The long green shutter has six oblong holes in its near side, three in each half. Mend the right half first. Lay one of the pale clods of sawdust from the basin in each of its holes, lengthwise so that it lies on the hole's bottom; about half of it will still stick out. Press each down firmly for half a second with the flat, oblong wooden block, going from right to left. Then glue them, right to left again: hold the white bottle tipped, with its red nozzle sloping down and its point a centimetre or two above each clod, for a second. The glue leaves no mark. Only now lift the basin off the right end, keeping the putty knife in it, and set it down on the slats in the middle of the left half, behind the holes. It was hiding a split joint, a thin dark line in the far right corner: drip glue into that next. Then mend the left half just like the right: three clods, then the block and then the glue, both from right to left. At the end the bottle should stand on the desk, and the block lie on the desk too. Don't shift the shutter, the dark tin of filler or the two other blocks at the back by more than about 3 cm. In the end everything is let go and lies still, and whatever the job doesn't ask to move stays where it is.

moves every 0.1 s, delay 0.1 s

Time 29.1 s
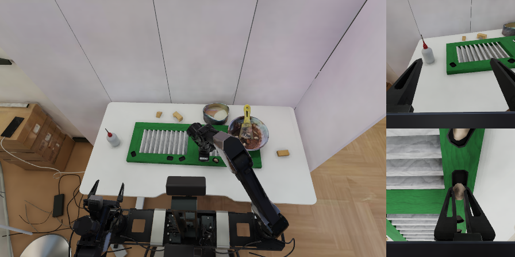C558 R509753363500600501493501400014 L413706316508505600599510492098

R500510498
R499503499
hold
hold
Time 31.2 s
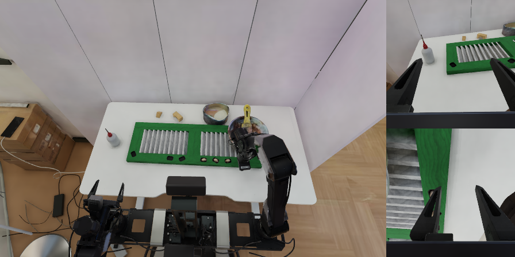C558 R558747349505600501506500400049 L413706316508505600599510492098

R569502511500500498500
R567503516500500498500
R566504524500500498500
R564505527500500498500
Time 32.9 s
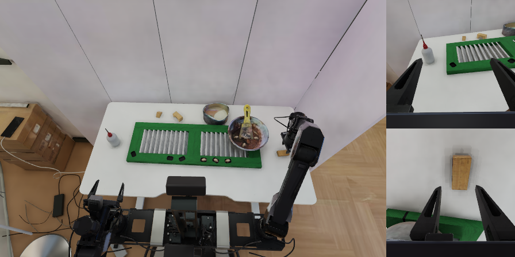C558 R617752373511599503512502401049 L413706316508505600599510492098

R502531496498503501500
R502523497
R502517498
R501509499500500500460
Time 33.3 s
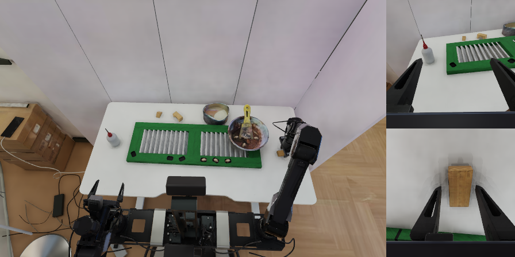C558 R618762372510599501508500400049 L413706316508505600599510492098

R501504500500500500460
R500501500500501500464
R500500500500501500472
R500500500500500500472
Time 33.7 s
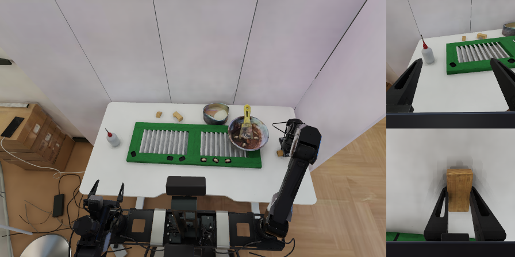C558 R618764372510599501508500400029 L413706316508505600599510492098

R500500500500500500472
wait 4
R499485499
R498470498
R482463490501495499490
R467464481502491499490
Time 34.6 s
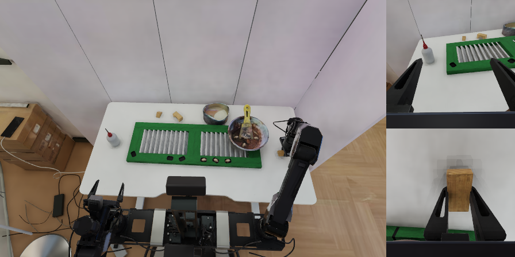C558 R617758370510599500508499400029 L413706316508505600599510492098

R449475472501486500490
R442483470500484500490
R436488472499483500490
R435490477500483500490
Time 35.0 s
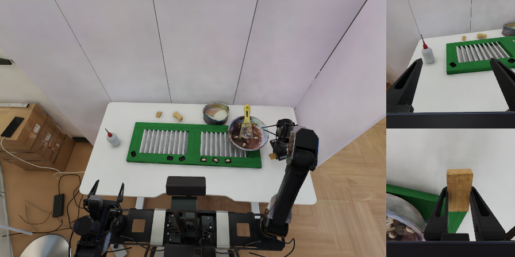C558 R598749361511599502525500403029 L413706316508505600599510492098

R433494484501483500490
R432496488500483500490
R431500495500482500490
R430502500500482500490
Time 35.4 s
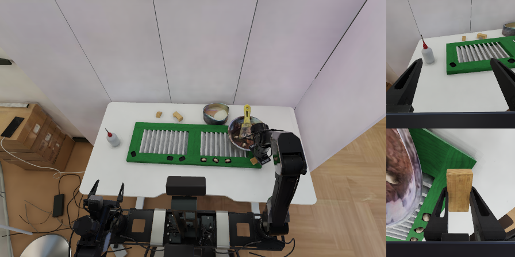C558 R573747356510599505546500411029 L413706316508505600599510492098

R434505506500484500490
R437508510500485500490
R453514509499489500490
R467519507499492500490
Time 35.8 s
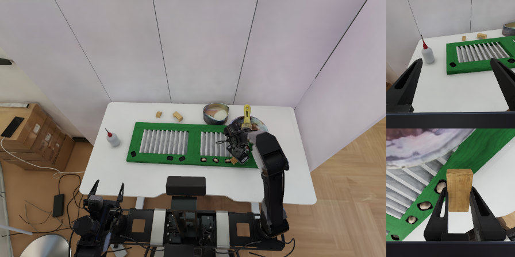C558 R548748359508599508563501423029 L413706316508505600599510492098

R485520503499496500490
R494519501
R500518497
R502517494
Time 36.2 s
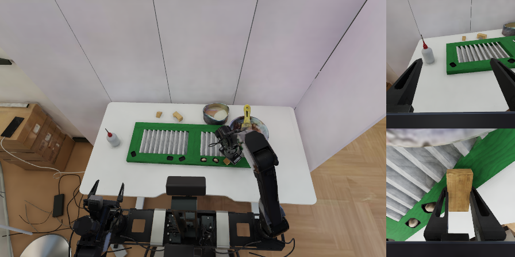C558 R542756360508599508567500426029 L413706316508505600599510492098

R502516492
R503520491
R502520491497500499490
R502519491496500498490
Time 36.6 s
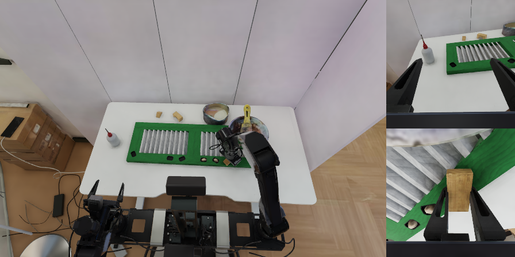C558 R542757360506599512567504426029 L413706316508505600599510492098

R503519491495500498490
R502519491495500498490
R502519491495500498490
R502519491495500498490
R502519491495499498490
R502519491495499498490
R502519491495500498490
R502519491495500498490
R502519491495500498490
R502519491495500499490
R495499496495497499490
R487479501495494498490
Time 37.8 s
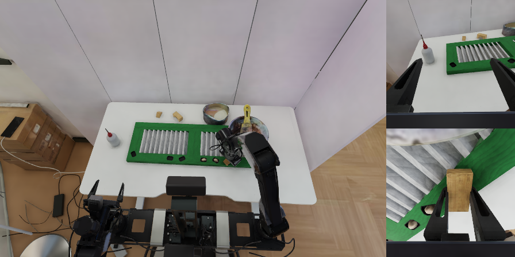C558 R542756360507599512567504426029 L413706316508505600599510492098

R470481502497487499490
R457489507501482501490
R461499503500484501490
R470505500499487500490
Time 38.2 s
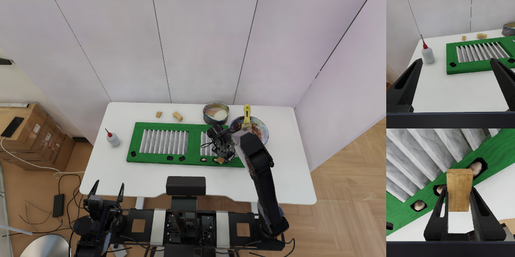C558 R532751361506599509579501438029 L413706316508505600599510492098

R484510499500493500490
R494514500
R500517497
R503519494
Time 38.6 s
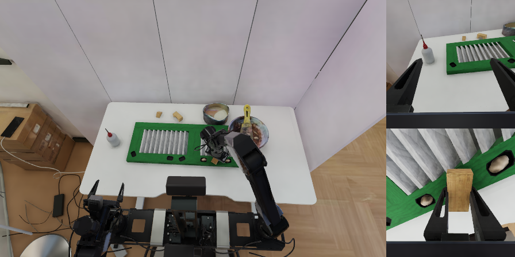C558 R526755362505599510583501445029 L413706316508505600599510492098

R503517493
R504520492
R504519492497499498490
R504518492496499498490
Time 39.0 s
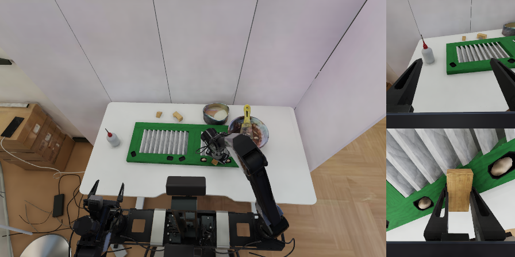C558 R526757361503599513583505445029 L413706316508505600599510492098

R503518492496500497490
R503518493496500497490
R504518493495499497490
R504518492495499498490
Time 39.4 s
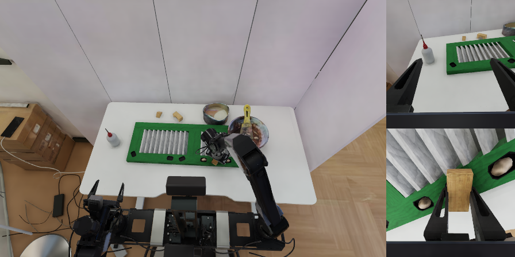C558 R526757361504599514584505445029 L413706316508505600599510492098

R503518492495500498490
R503518492495500498490
R503518492495500498490
R503518492495500498490
R503518492495500498490
R503518492495499498490
R495499496495497498490
R487479500495495498490
R470481502498487499490
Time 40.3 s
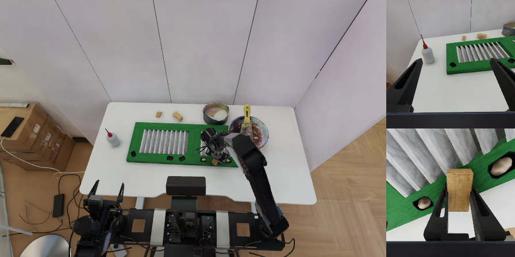C558 R526756361506599510584500446029 L413706316508505600599510492098

R456489506501482501490
R460500502501484501490
R471507500499487500490
R485510499499493499490
